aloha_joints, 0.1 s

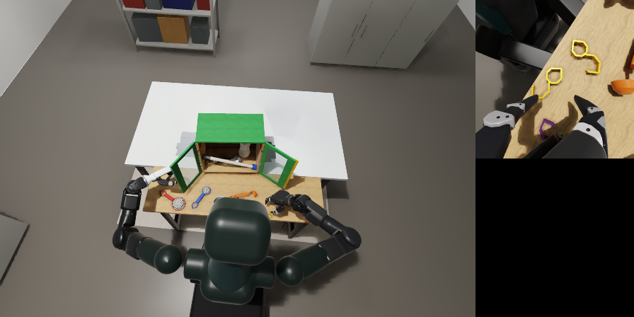R joints -40 -59 47 -28 -10 16 46, 320 -174 63, -20 29 -94, 83 56 -1, 46, tips 21 63 204, 17 127 203, 3 69 135, -20 76 137, -43 84 138. L joints -19 51 3 8 -22 -5 -54, 394 295 160, -15 -95 -26, 99 -15 1, 20, tips 7 97 182, 10 135 180, 20 97 133, 42 104 129, 65 111 125. Camera -82 -16 1277, 49 2 -87, 9 -100 2
[-0.327, 0.895, 0.060, 0.148, -0.390, -0.084, -0.934, 0.22, 0.007, 0.097, 0.182, 0.010, 0.135, 0.180, 0.020, 0.097, 0.133, 0.042, 0.104, 0.129, 0.065, 0.111, 0.125, -0.691, -1.031, 0.814, -0.481, -0.172, 0.272, 0.801, 0.48, 0.021, 0.063, 0.204, 0.017, 0.127, 0.203, 0.003, 0.069, 0.135, -0.020, 0.076, 0.137, -0.043, 0.084, 0.138]

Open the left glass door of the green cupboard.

[-0.495, 0.934, -0.016, 0.353, -0.329, -0.207, -1.054, 0.09, 0.007, 0.097, 0.182, 0.010, 0.136, 0.180, 0.020, 0.097, 0.133, 0.042, 0.104, 0.129, 0.065, 0.111, 0.125, -0.691, -1.031, 0.814, -0.481, -0.172, 0.272, 0.801, 0.54, 0.021, 0.064, 0.204, 0.017, 0.126, 0.203, 0.003, 0.069, 0.135, -0.020, 0.076, 0.137, -0.043, 0.084, 0.138]
